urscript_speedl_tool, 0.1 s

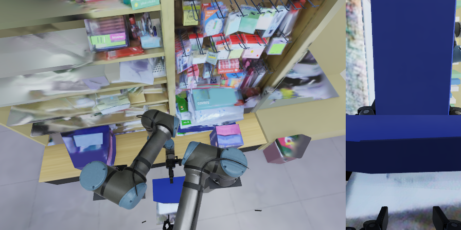R -29 1444 -45, -1 57 82, 100 0 1, 60. L -39 1422 171, 8 -4 -100, -4 -100 3, 66. Camera 1804, -2 88 47, 100 2 0

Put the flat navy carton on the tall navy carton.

speedl(in_tool([-0.017, 0.003, -0.035, 0.00, 0.00, 0.00]), a=5) # right
rq_move(80) # right
speedl(in_tool([-0.003, 0.019, -0.008, 0.00, 0.00, 0.00]), a=5) # left
rq_move(179) # left
